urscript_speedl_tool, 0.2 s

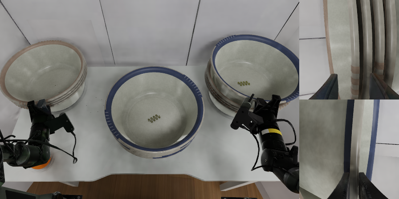R 373 566 329, 23 29 93, 7 -96 28, 7. L -409 628 354, -31 26 92, 8 97 -25, 30. Camera 804, -1 86 51, 100 1 0

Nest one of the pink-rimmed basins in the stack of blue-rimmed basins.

speedl(in_tool([0.001, 0.216, -0.052, -0.04, 0.00, 0.00]), a=5) # right
rq_move(255) # right
speedl(in_tool([0.000, 0.000, 0.000, 0.00, 0.00, 0.00]), a=5) # left
rq_move(179) # left
